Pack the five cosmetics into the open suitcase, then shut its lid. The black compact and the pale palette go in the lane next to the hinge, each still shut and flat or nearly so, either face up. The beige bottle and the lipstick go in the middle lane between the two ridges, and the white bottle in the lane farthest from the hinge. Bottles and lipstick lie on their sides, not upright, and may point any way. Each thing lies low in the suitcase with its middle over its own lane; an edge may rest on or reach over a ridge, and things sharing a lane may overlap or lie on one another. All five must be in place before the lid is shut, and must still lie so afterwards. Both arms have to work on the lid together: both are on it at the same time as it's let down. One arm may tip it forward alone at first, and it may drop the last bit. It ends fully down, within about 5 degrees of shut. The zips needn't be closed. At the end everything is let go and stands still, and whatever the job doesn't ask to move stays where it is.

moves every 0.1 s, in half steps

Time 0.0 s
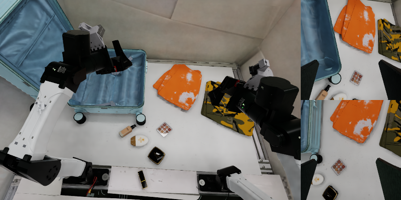C557 R570623338484544588595532501095 L474619371546544577586456474096

L500512494500502502500
L500522490498504504500
L501554476498512510500
L500568462501520516500
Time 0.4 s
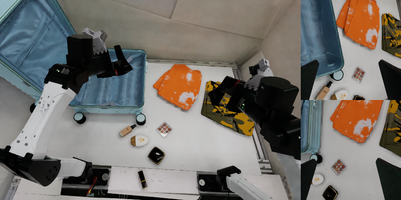C557 R570623338484544588595532501095 L474624370545549574587456476096

L501596440501534528500
L507608430504548536500
L513624425504562546500
L515636423504570552500
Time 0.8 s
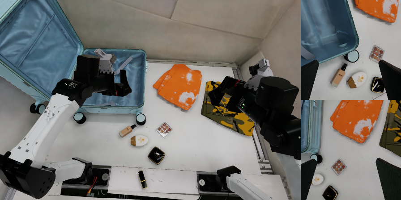C557 R570623338484544588595532501095 L472645360546562563589469466096

L513640423502574554500
L508644420502574554500
L506632418504570548500
L502624418506564542500
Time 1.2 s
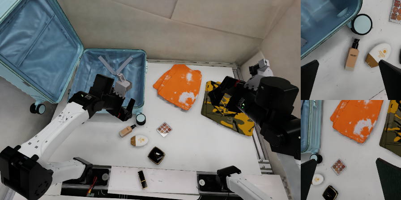C557 R570623338484544588595532501095 L474670347546578542578488438096

L501606440511550530500
L500592462515538517500
L504564490516522507500
L506540510516514501500
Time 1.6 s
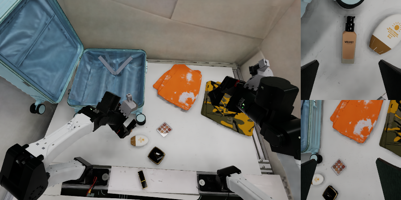C557 R570623338484544588595532501095 L473690335541586531564497423096

L513508521516508497500
L513494521514506495500
L511494514510504496500
L508496508506504498500
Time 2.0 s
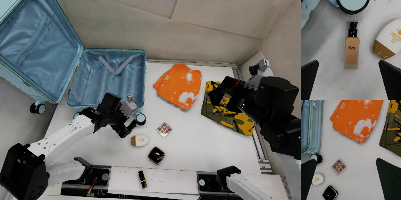C557 R570623338484544588595532501095 L474691337543584534563500422096

L506498504504504498500
L504498504504504498500
L504498502
L504498500
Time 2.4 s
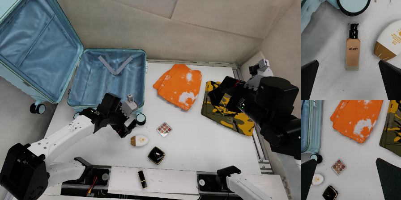C557 R570623338484544588595532501095 L474691338543583535562501422096

hold
L504498500
hold
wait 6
L502510494500502500489
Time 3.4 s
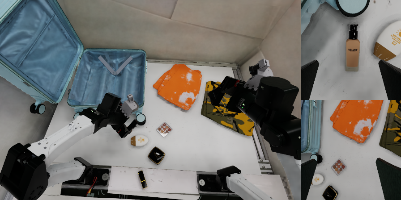C557 R570623338484544588595532501095 L474691338544583535562501421096

L502522492500504500489
L503550488500506500466
L503570488500508500474
L506574496502506500480
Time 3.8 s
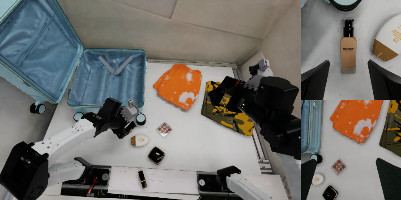C557 R570623338484544588595532501095 L474697335544583533560500420061

L506568504
L509546514
L509528518506500496500
L509516518506500496500
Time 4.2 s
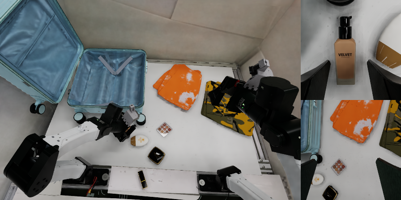C557 R570623338484544588595532501095 L474706334545583532558500419059

L507514512
L502512508
L500510504
L498508502
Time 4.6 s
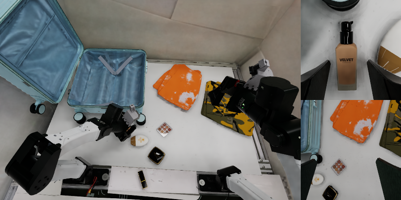C557 R570623338484544588595532501095 L475707335546582534558501419059

L498508502
L496508500
L496508500
L496506500
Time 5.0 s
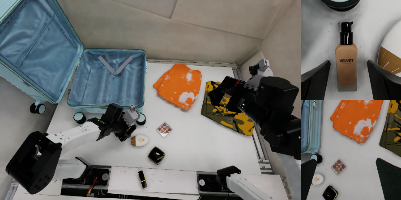C557 R570623338484544588595532501095 L475708335546582533558500419059

L498504500
hold
hold
hold
hold
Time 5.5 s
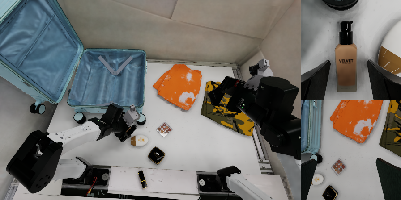C557 R570623338484544588595532501095 L475708335546583533558500419059

L500500500500500500460
L500500500500500500460
L500500500500500500464
L498500500500500502485
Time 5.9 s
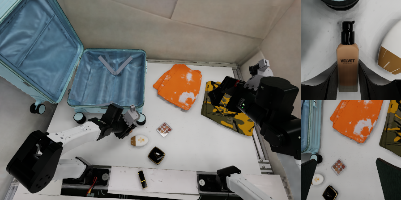C557 R570623338484544588595532501095 L475708335546583533558500418028

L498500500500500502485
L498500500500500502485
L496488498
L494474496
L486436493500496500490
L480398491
